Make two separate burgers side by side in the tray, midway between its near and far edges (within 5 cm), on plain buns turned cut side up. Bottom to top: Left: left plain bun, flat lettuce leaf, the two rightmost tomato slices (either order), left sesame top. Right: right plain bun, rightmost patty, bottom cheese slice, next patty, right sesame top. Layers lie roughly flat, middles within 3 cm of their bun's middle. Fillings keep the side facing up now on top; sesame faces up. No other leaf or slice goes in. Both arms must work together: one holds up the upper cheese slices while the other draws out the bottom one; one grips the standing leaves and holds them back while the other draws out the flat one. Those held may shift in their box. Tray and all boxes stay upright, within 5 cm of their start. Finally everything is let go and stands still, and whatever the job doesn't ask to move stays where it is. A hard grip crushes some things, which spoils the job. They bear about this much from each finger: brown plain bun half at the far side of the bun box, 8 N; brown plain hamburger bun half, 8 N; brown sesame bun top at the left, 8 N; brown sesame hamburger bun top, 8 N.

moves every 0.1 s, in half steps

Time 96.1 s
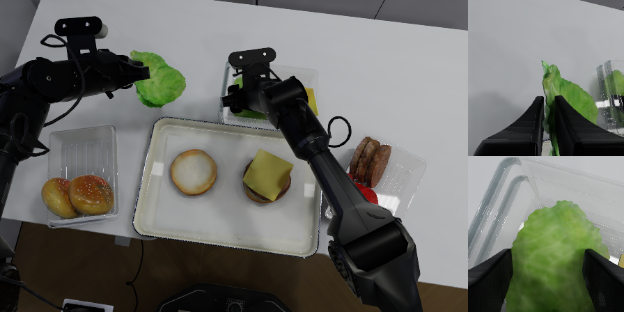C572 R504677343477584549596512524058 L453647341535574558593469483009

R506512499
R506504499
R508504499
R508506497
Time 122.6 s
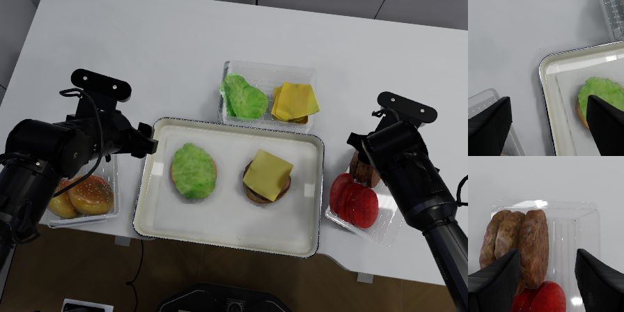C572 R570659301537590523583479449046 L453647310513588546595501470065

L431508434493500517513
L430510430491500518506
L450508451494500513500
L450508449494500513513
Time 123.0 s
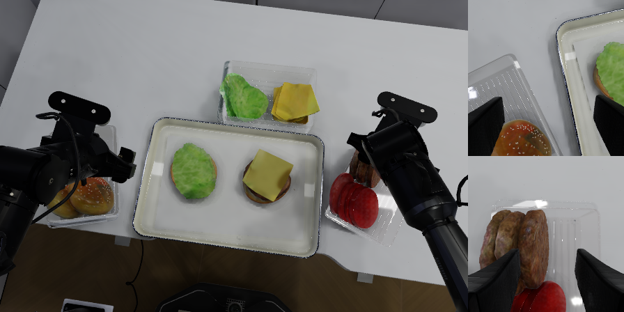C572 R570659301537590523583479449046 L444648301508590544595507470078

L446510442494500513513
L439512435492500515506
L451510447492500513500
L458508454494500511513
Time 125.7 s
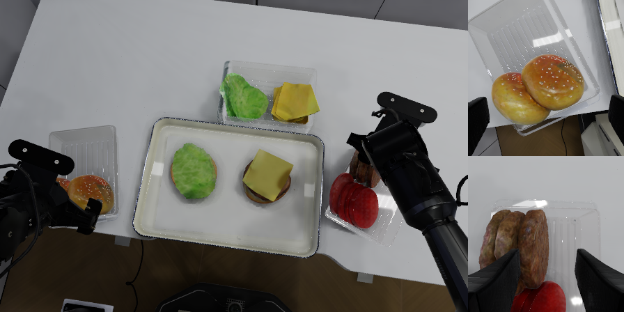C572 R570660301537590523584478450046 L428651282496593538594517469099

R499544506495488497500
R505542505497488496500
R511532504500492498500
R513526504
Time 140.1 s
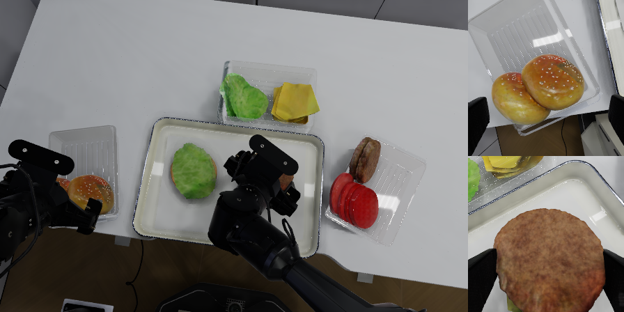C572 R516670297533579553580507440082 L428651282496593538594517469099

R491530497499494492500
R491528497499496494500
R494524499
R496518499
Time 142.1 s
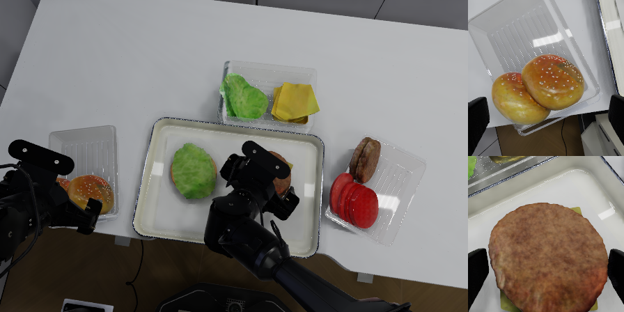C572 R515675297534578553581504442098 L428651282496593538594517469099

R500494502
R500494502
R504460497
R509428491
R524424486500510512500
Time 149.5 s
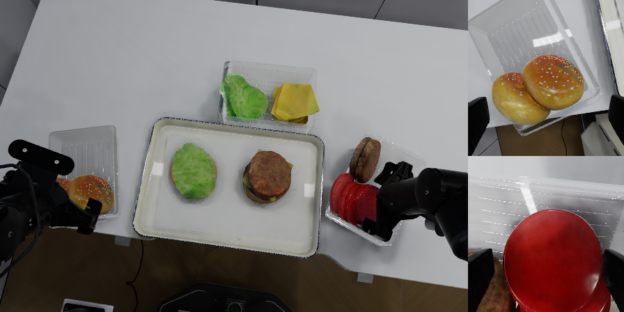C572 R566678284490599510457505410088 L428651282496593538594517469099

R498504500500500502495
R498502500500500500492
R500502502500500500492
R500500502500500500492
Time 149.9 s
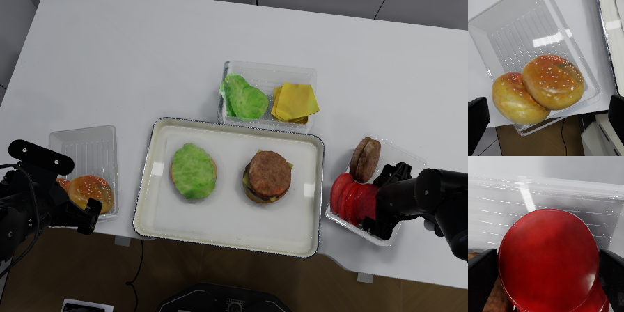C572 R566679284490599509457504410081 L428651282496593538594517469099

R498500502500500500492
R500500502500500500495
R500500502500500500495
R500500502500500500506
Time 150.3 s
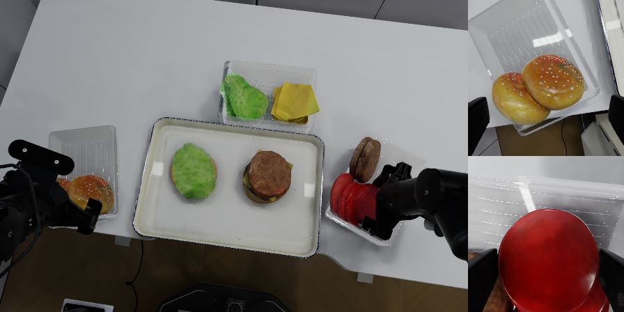C572 R566679284490599509457504410081 L428651282496593538594517469099

hold
hold
hold
R504478499
R506458497
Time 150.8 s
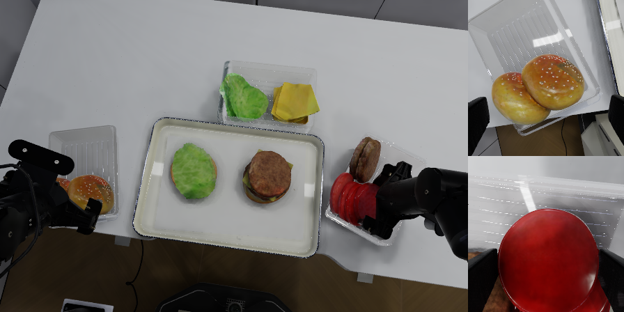C572 R566678284490599509457504410081 L428651282496593538594517469099

R508434497
R507414493
R507396491506500499500
R506388489510500498500
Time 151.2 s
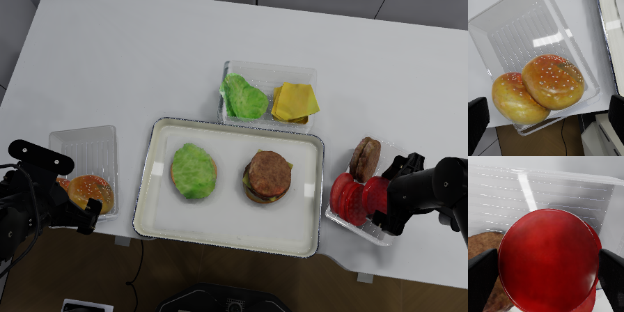C572 R567668285489599510458504409081 L428651282496593538594517469099

R506420489508502499500
R504454489
R505480491
R503486491
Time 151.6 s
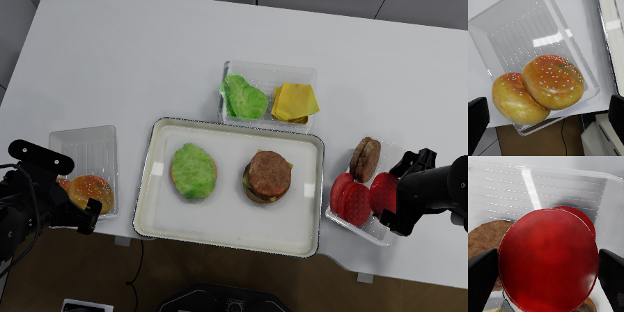C572 R567660284489599513457507410081 L428651282496593538594517469099

R503486493
R503486493
R503488495
R502492498
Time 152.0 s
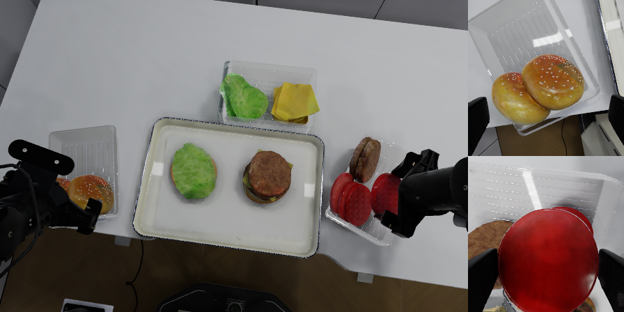C572 R567659283489599513457507410081 L428651282496593538594517469099

R502496498
hold
hold
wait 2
R480498503503484493500
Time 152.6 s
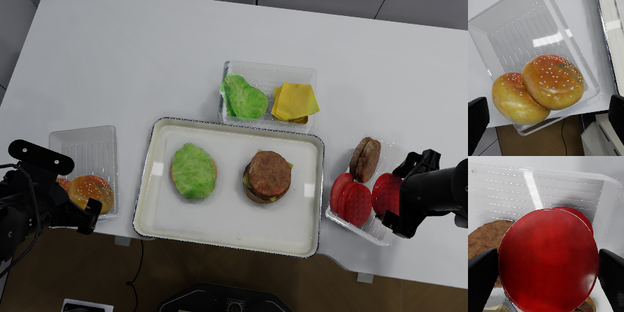C572 R567658283489598514457508410081 L428651282496593538594517469099

R461496508504470489500
R445494511508458485500
R438492516510454484500
R438494516510452484500
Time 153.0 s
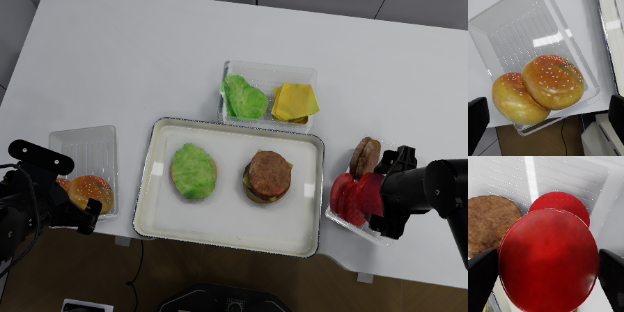C572 R560657284494599514474512404081 L428651282496593538594517469099

R438496518510452484500
R438498518509452482500
R438500520509452482500
R439502522509452482500
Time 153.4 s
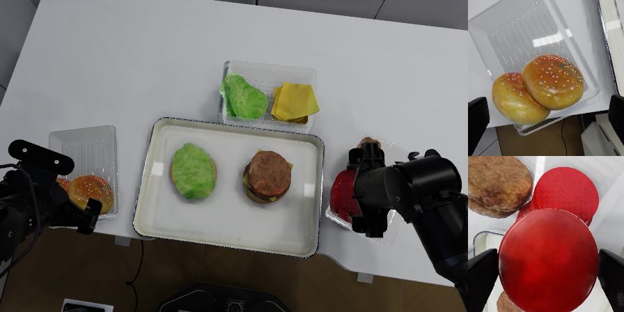C572 R549655285499598518504518402081 L428651282496593538594517469099

R439502522510452484500
R437504522510452484500
R437506522510452484500
R434508520509450482500
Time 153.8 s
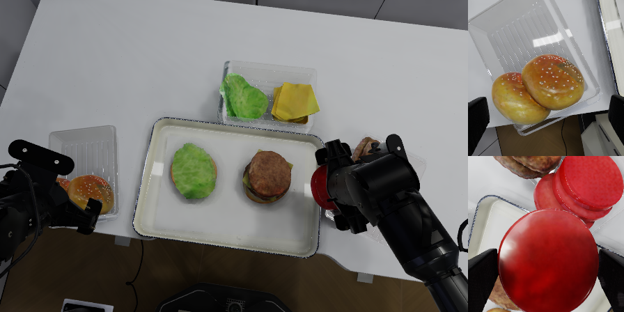C572 R540655287502597523530521407081 L428651282496593538594517469099

R434508520509450482500
R426512522510450484500
R419514525510452484500
R411518524510452484500
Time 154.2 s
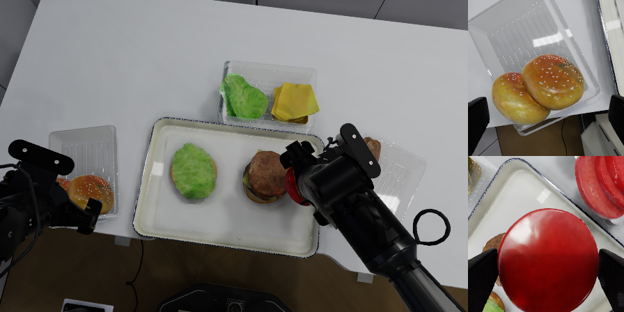C572 R529657290505596527555520419081 L428651282496593538594517469099

R409522524510450484500
R411526524510450484500
R411528524510450484500
R408528522510450484500
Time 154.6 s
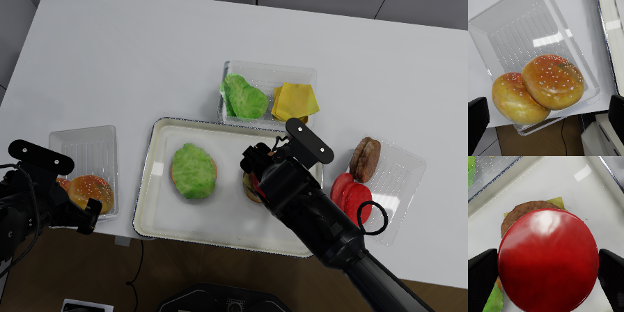C572 R515660292505594532575518437081 L428651282496593538594517469099

R408528522512450484500
R408528522512450484500
R408528520512450484500
R408528520510450484500
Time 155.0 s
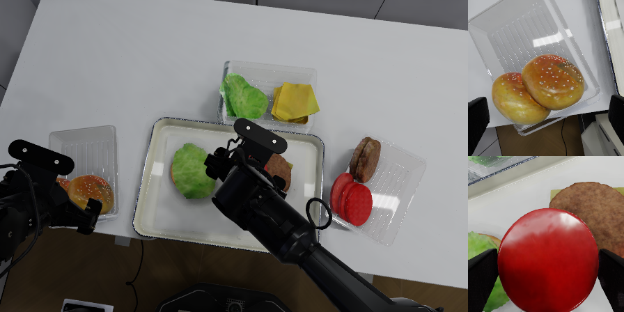C572 R502665295504592538590513459081 L428651282496593538594517469099

R406528521510450484500
R408528520510450484500
R412528518510452484500
R437520512508464489500
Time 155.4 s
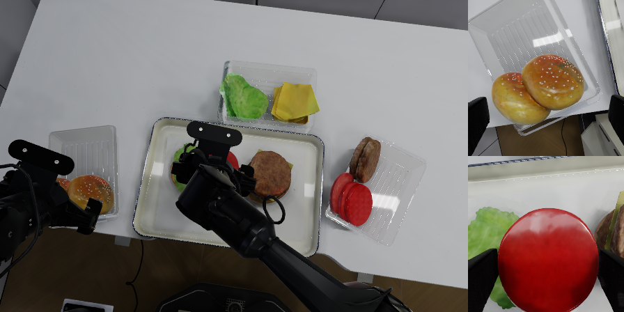C572 R489669298502591542598506483081 L428651282496593538594517469099

R447522508506468489500
R451522508507470491500
R451524510507472491500
R457522509507476493500
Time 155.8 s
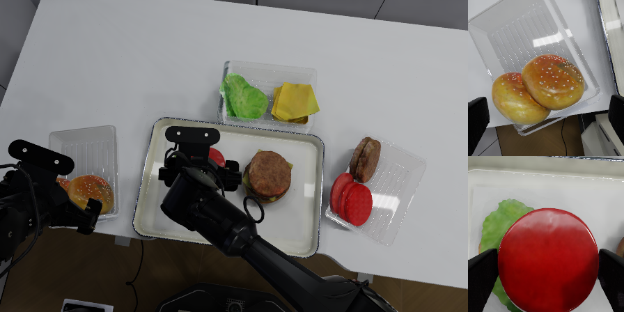C572 R483672300501590545600501496081 L428651282496593538594517469099

R462522504505478495500
R468520503504482497500
R474520504504486497500
R476520504504488499500
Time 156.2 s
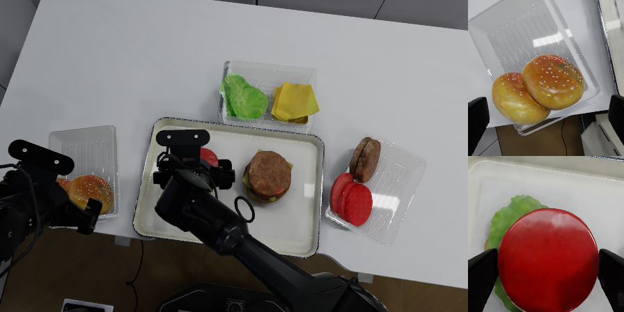C572 R480675300500589545600498502081 L428651282496593538594517469099

R476520502504488499500
R476520502504486499500
R478520499504488497500
R482516499502490498500
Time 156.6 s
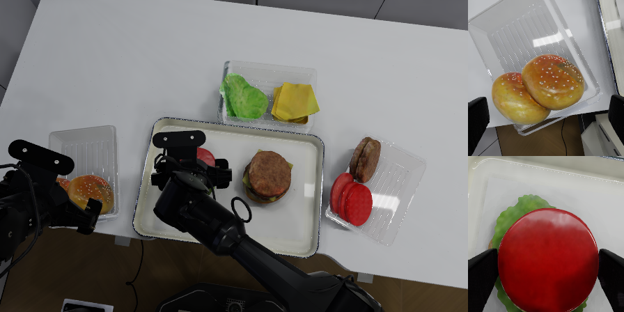C572 R479677301499589546600498506081 L428651282496593538594517469099

R486514498502492500500
R486508500502492500500
R486506500502494502500
R488506498502494500500
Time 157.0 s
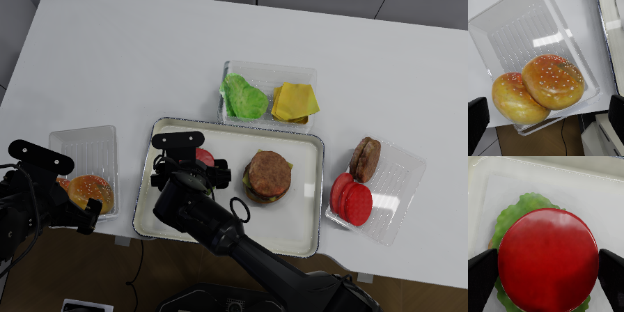C572 R478677301499589546600498507081 L428651282496593538594517469099

R488506498502494500500
R490506498
R492504499
R496504501
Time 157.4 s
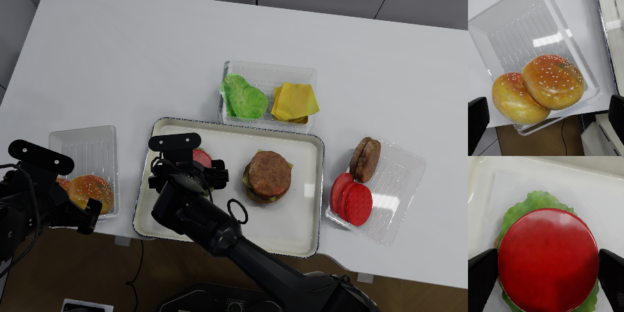C572 R477678300498588547600497509081 L428651282496593538594517469099

hold
hold
R500498500500500502519
R500498500500500502519
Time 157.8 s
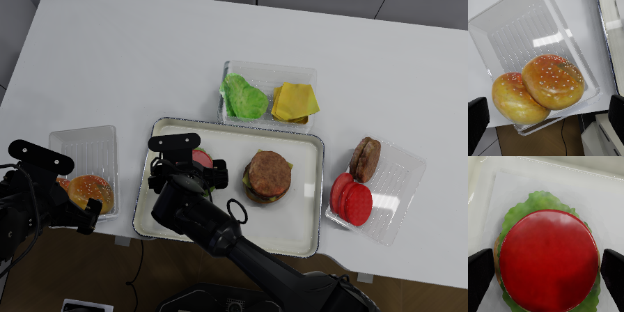C572 R477679300498588547600498509093 L428651282496593538594517469099

R502498500500500500510
hold
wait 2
R507470495
R511442490
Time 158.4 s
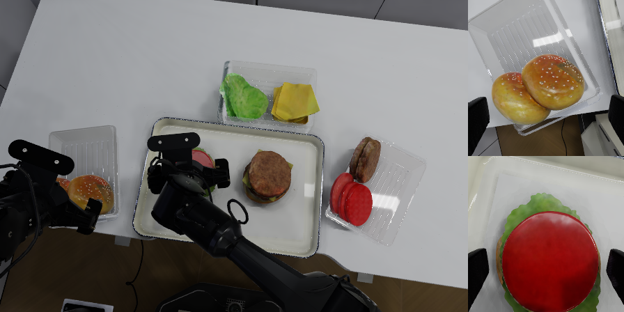C572 R477677300498588547599497510098 L428651282496593538594517469099

R526436488497512505500
R538442486494526511500
R550458484491536518500
R563476486487544518500
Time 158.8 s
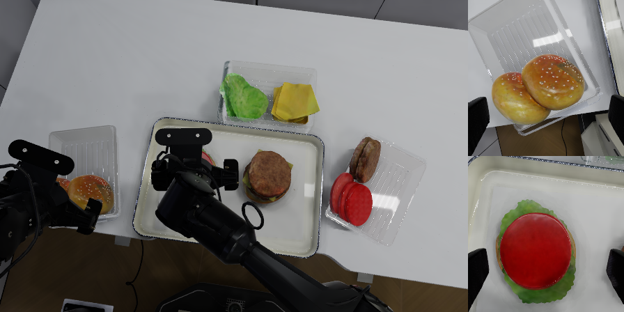C572 R482667298498589546600503499098 L428651282496593538594517469099

R571484487487548518500
R573486487487548518500
R573484487487548518500
R571482485487548518500
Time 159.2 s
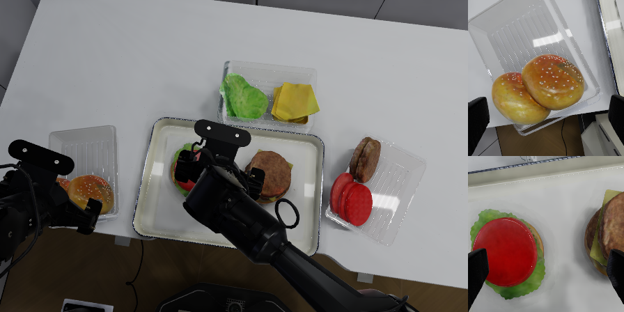C572 R493664297500591541596511474098 L428651282496593538594517469099

R571482485487548518500
R570482483487548518500
R570484483487548520500
R570484483487548520500
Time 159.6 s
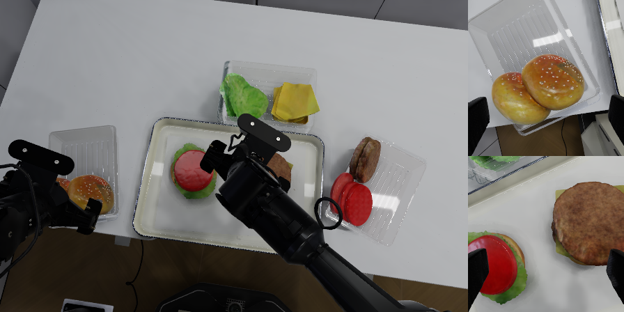C572 R504660295500593537585519450098 L428651282496593538594517469099

R570486483487546518500
R568486483487546518500
R568490483487546518500
R566494482487548518500
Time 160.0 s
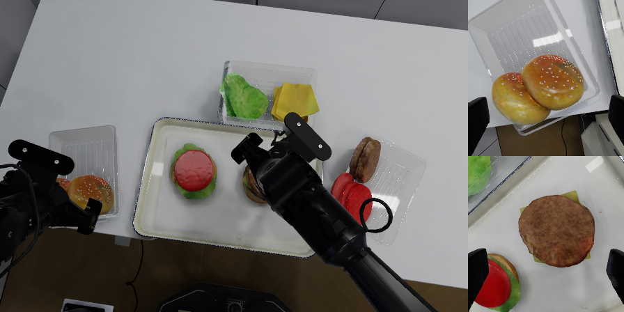C572 R515657293499595532568524431098 L428651282496593538594517469099

R566496482487548518500
R564498482485546519500
R562500482485546521495
R560502481487546520495
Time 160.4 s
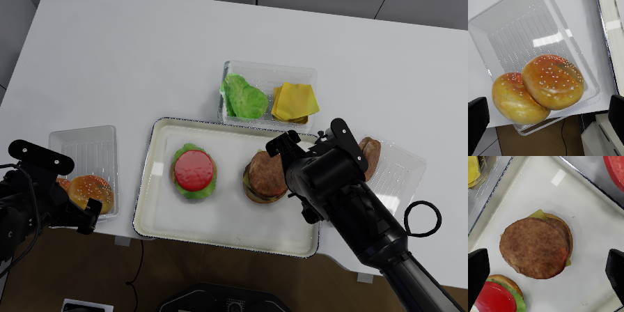C572 R524656292497596528549525416097 L428651282496593538594517469099

R558506481487546520492
R556508481487546520492
R554510484487546520492
R550510486489546520492
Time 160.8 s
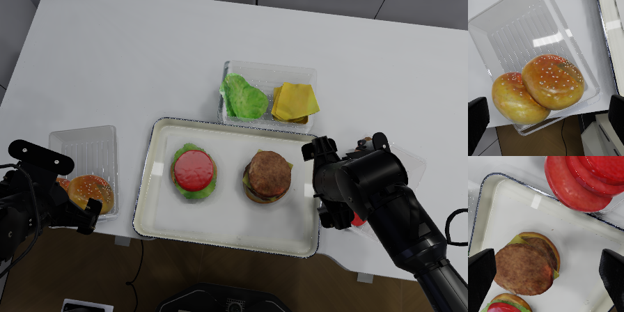C572 R536657288494598521522522405084 L428651282496593538594517469099

R549512488489548520492
R549514490489548522492
R549516488489546522492
R549516488491546522492
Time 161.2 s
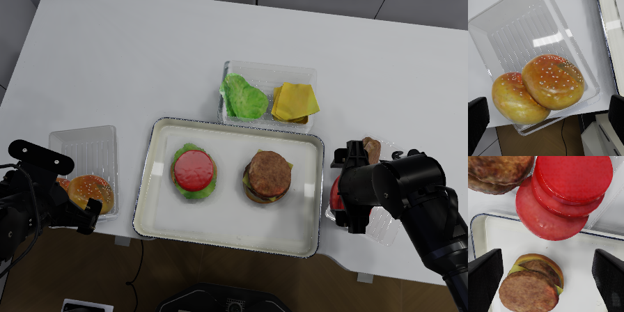C572 R545659286490598518495518402072 L428651282496593538594517469099

R545514489491544520492
R539512492493540517492
R531510493494532515492
R518506497496522511492
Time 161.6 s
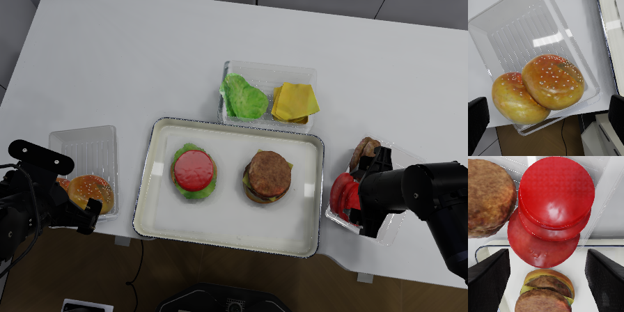C572 R552661285486598517476513404061 L428651282496593538594517469099

R514504498496518511492
R512504498498518510492
R514506496496518511492
R514506496495518509492
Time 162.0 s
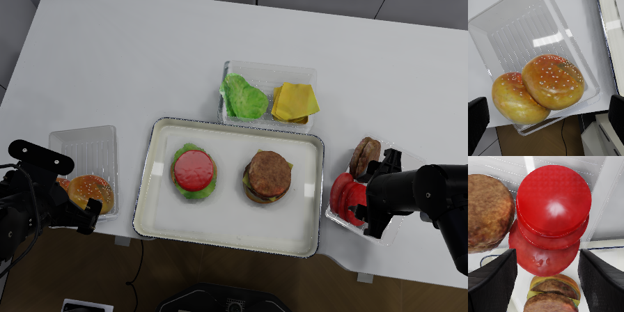C572 R555661285484597516468511406049 L428651282496593538594517469099

R514506496495518509492
R514506496497520509493
R510504496497516509500
R504502499499510506500
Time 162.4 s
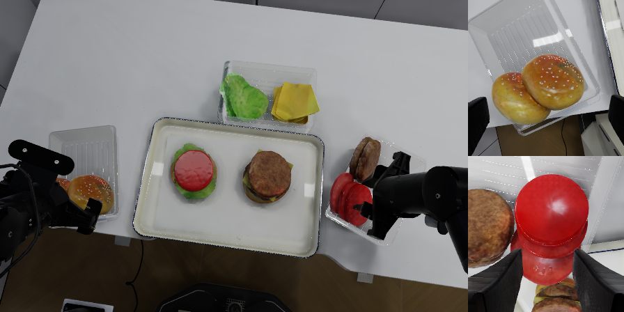C572 R557662284483597516461508408041 L428651282496593538594517469099

R500500500499506504500
R498500500499506504500
R498500500499506504500
R485518508498506498500
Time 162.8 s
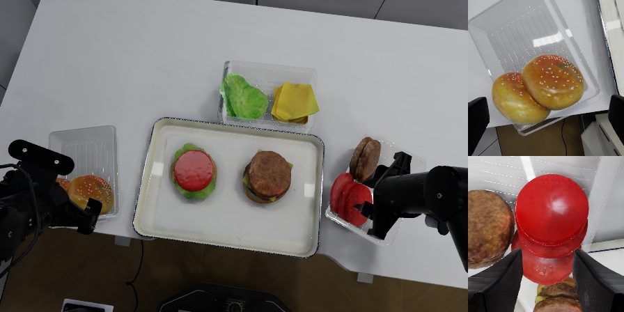C572 R557662284482597516461508408041 L428651282496593538594517469099

R474536518495504495500
R476546518495502493500
R486550514493500491500
R505542507493502495512
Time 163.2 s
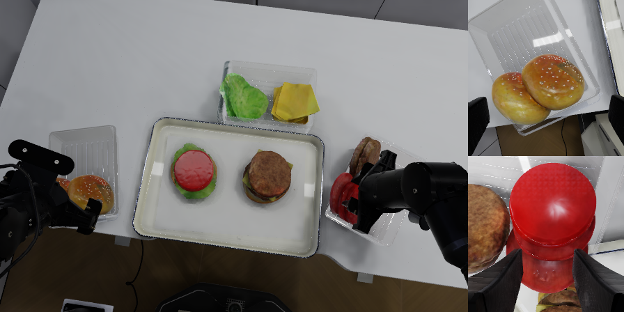C572 R553668286485598515458507409044 L428651282496593538594517469099

R520540499494504499512
R527538494486514504521
R531536493479522509515
R519526495483518509507
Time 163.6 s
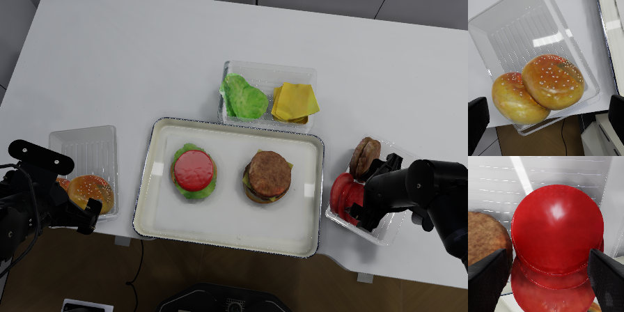C572 R558672286485598512453503412066 L428651282496593538594517469099

R516522496485514508514
R514520496487512506513
R516520496487512506506
R510514496488508504500
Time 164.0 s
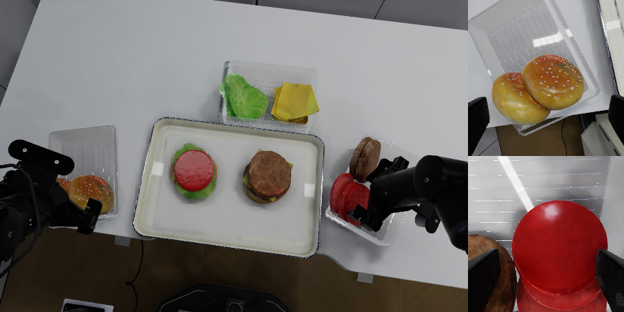C572 R561675286483598507446497416079 L428651282496593538594517469099

R510512496492504501511
R510514498494500499511
R512516498495498497505
R514518498495498497500
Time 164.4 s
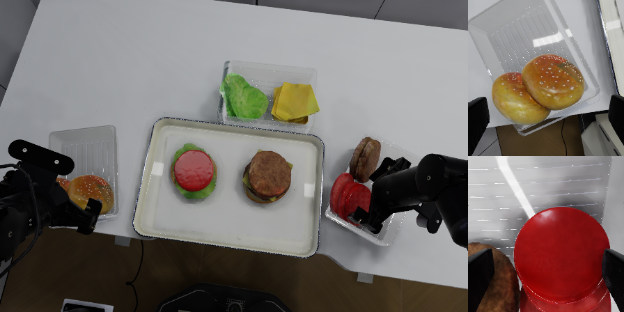C572 R562676286482598505445495417089 L428651282496593538594517469099

R514516498497498496500
R512516498
R508514497
R506512497
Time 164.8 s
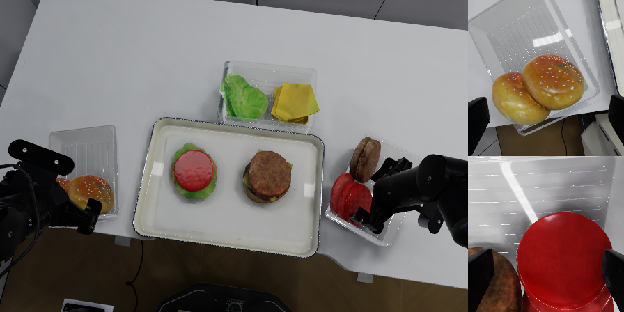C572 R563677286483598505445495417089 L428651282496593538594517469099

R504512497
R504512497
R504510497
R504506497
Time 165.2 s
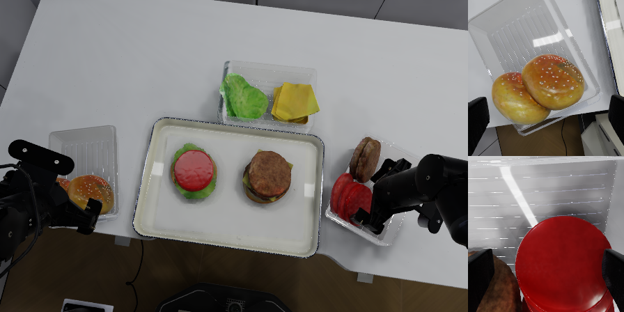C572 R563678285484599504445494416089 L428651282496593538594517469099

hold
hold
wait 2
R481480505506494499495
R461460508512488500495
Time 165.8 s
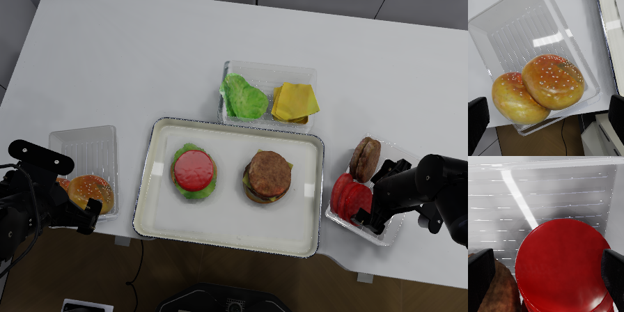C572 R563678285484599504447495416086 L428651282496593538594517469099

R445442513516482500492
R438428518522480501492
R448444516518484497492
R457466509514488496492
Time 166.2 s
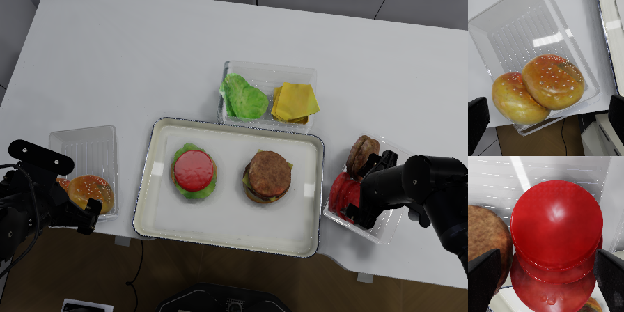C572 R555671287485598511456503410075 L428651282496593538594517469099

R468482505507492495492
R476490504506494497492
R488494504506498499492
R501498504506500499492
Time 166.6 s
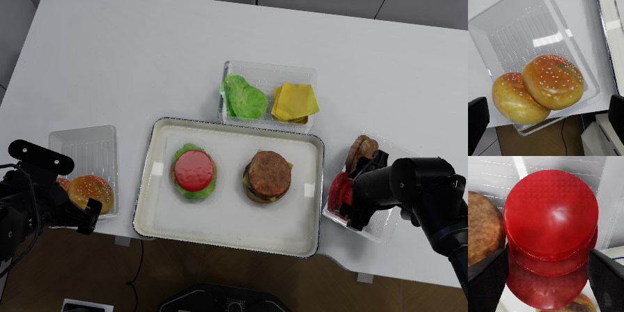C572 R552671287486598512459505409063 L428651282496593538594517469099

R512506498502502502492
R519514495498502502492
R525516494491514505509
R526518496485524510512
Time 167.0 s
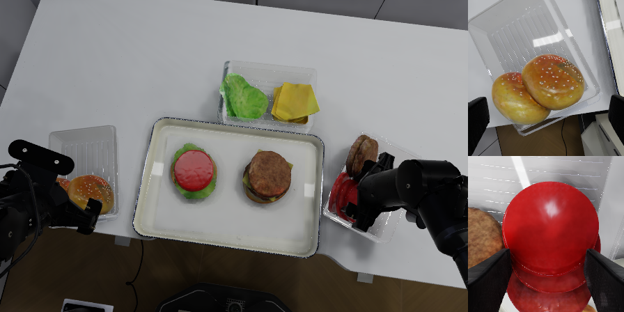C572 R556674287486599511456503410063 L428651282496593538594517469099

R525522494483524511520
R521518495485520508514
R519516493486514504506
R509508495492510503500
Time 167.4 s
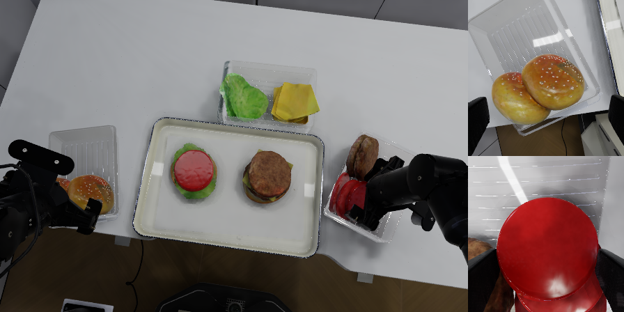C572 R560677286484599505447496415079 L428651282496593538594517469099

R506504497496506503510
R508504499498502500510
R510506498498502500505
R510508498
